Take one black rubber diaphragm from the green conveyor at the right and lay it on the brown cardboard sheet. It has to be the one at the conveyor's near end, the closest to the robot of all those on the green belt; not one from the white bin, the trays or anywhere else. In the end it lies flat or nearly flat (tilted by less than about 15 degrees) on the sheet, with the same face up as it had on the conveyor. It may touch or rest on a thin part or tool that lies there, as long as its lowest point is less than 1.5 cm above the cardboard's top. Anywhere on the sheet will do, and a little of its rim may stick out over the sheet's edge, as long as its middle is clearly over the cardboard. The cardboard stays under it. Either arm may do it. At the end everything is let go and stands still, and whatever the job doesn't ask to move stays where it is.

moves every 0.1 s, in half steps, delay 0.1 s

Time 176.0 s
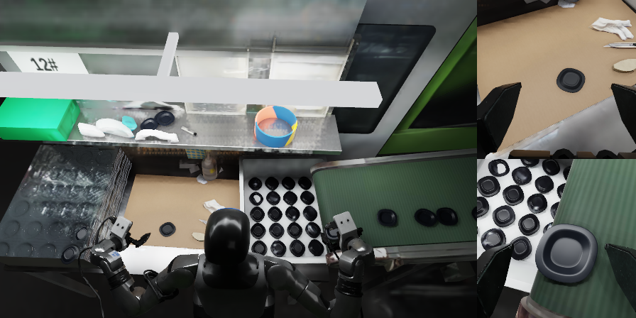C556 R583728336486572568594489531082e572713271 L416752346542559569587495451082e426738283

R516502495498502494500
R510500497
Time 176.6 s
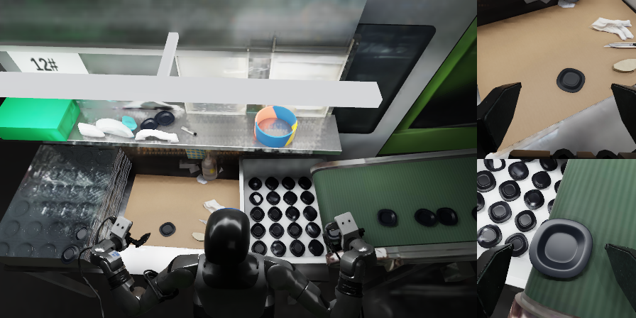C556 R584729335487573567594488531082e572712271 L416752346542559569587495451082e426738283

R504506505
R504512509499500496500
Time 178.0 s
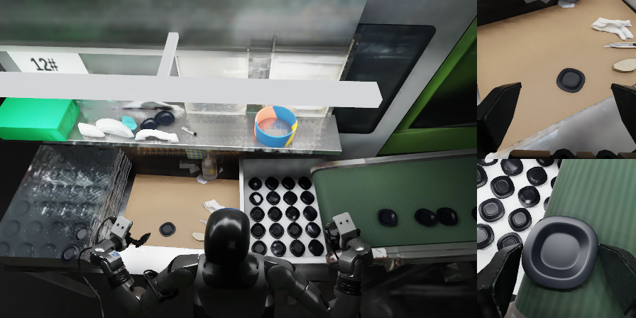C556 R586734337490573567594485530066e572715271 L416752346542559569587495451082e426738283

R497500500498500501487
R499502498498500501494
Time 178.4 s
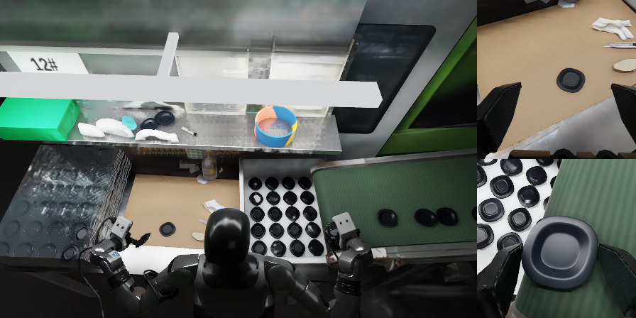C556 R586734337490573567594485530065e572715271 L416752346542559569587495451082e426738283

R500500500500500500504
R498490504506502501500
R500480507512506503500
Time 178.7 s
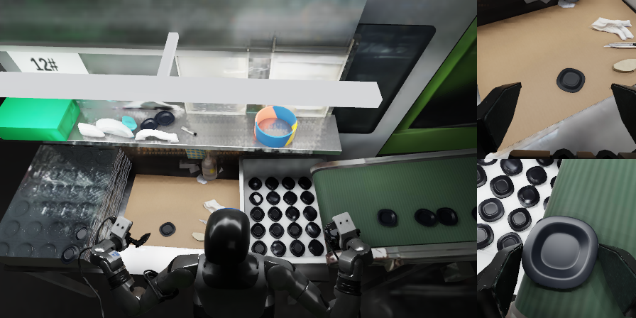C556 R586734337490573567594485530065e572715271 L416752346542559569587495451082e426738283

R495466529522510509500
R489458548528512514500
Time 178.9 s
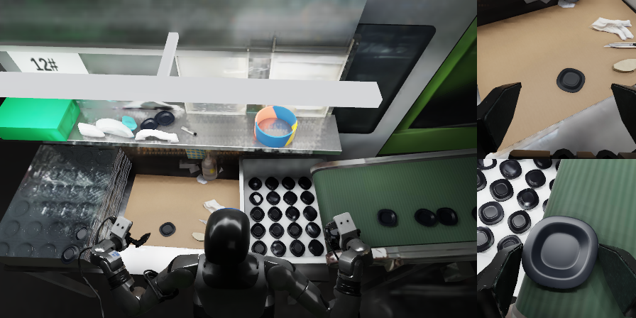C556 R586731339491569571595486526065e573716273 L416752346542559569587495451082e426738283

R480466566525512516500
R475478569519510518500
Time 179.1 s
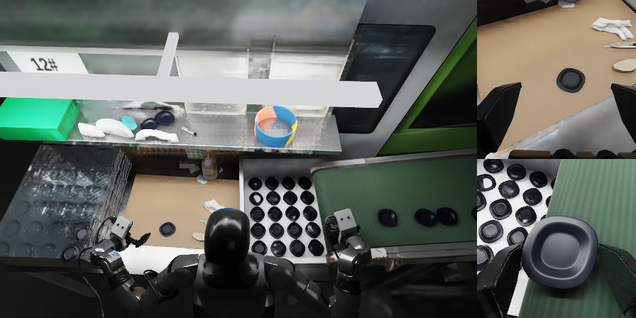C556 R584727345491561578597487522065e575718277 L416752346542559569587495451082e426738283

R472490572515508519500
R468500570509504518500
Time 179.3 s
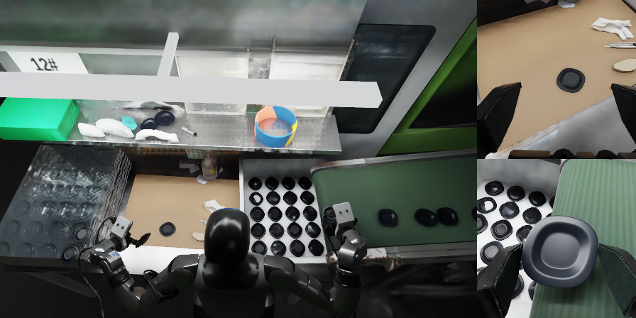C556 R582725352490556582598491518065e577721282 L416752346542559569587495451082e426738283

R462506572505498516500
R460508570504496515500e511490544
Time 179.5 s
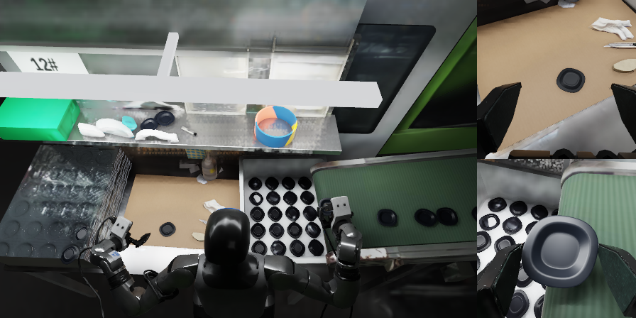C556 R579725358488553584598495518065e578722288 L416752346542559569587495451082e426738283

R455510569501492514500e508482537
R448506570502488513500
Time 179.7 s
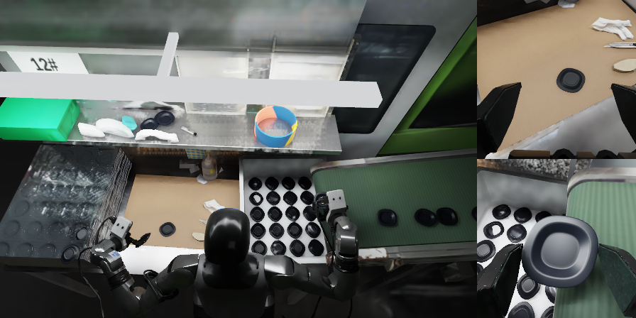C556 R576727364485553583598498519065e579721292 L416752346542559569587495451082e426738283

R443502571504486512500
R440506563502484509500
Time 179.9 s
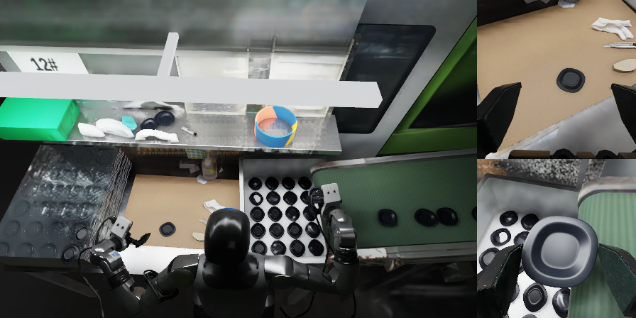C556 R571727370480552583597501523065e580719296 L416752346542559569587495451082e426738283

R435508560500482507500
R434510555499480506500
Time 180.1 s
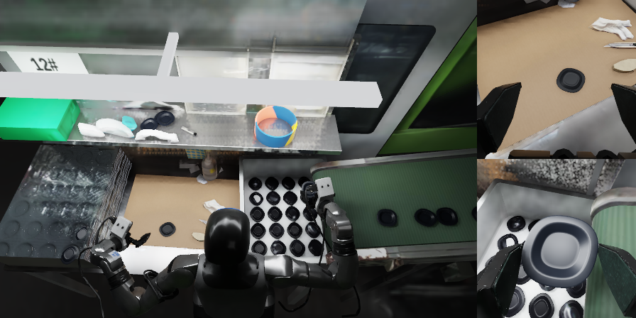C556 R566728376474552582596502529065e580717299 L416752346542559569587495451082e426738283

R430512550496478505500
R428514544495476504500
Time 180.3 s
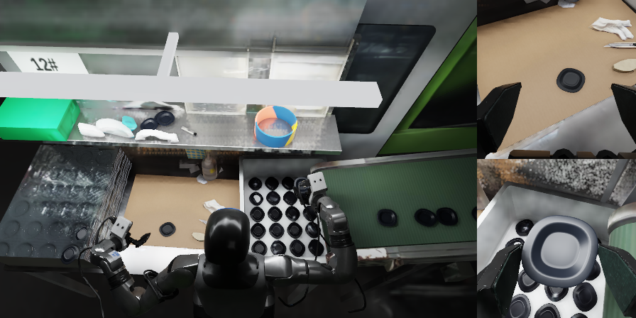C556 R559729380468552579593503535065e580714304 L416752346542559569587495451082e426738283

R427516540494476502500
R426520531493478500500
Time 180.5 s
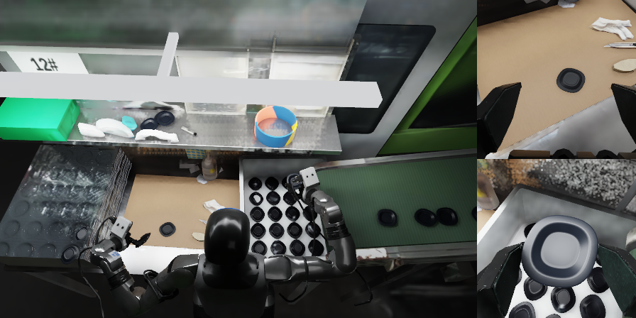C556 R552729384462552576590503543065e579712308 L416752346542559569587495451082e426738283

R424526525490478497500
R427530520491478494500
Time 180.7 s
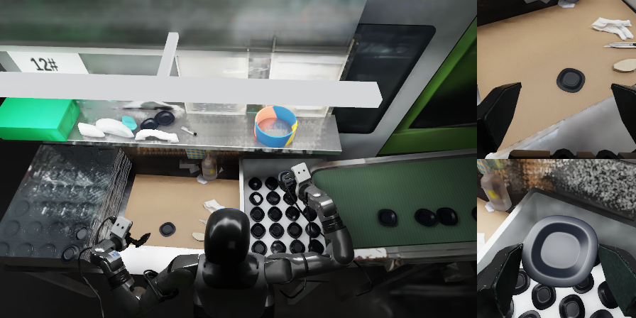C556 R544731386455554571586506550065e578713314 L416752346542559569587495451082e426738283

R430524518493478490500
R430520513494480489500
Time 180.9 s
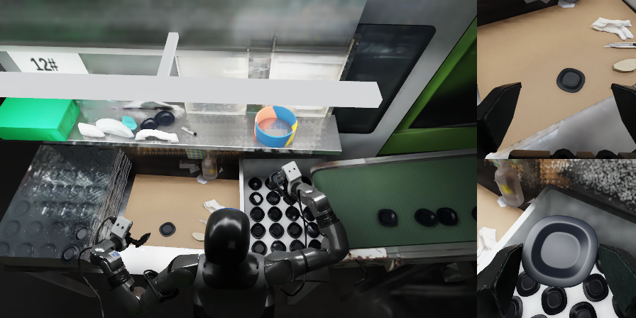C556 R537734388451557566582506556065e576715320 L416752346542559569587495451082e426738283

R428514512497480490500
R428514507500480490500
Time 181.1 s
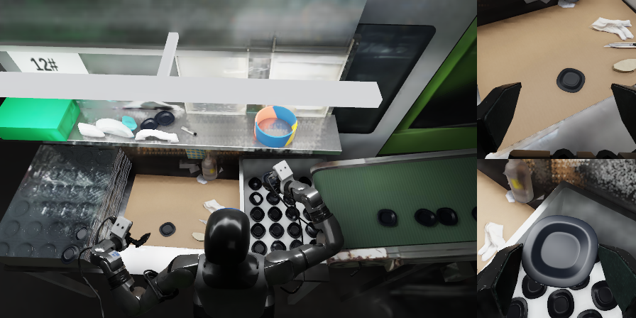C556 R530737388447560561578506562065e574717325 L416752346542559569587495451082e426738283

R426512506500482490500
R424510505500482490500
